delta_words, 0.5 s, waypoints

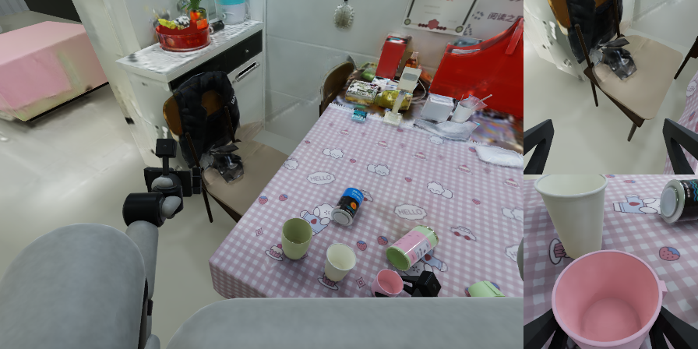R 307 658 248, -65 35 67, 72 -1 70, 59. L -223 505 494, -1 50 87, 100 1 0, 89. Base. Camera 698, 0 72 70, 100 0 0

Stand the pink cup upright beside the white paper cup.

R left 1 down 11 away 4 tipaway 1 tipleft 1 close 5 L right 0 tipaway 0 close 1 B500500500
